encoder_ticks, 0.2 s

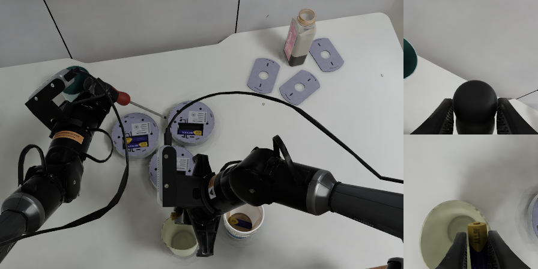R joints 51 91 -57 24 38 -48, 192 18 166, 6 49 -87, 99 -14 -2, 13. L joints -23 96 -46 -15 -25 -34, 437 138 210, 88 -26 -39, 5 -77 63, 29. Camera 7 18 941, 39 -7 -92, -19 -98 0
2623,3088,1396,2316,2478,1497,13,1782,3136,1529,1879,1767,1662,29

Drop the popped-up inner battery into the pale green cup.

2643,3085,1421,2319,2443,1504,0,1782,3136,1529,1879,1767,1662,9
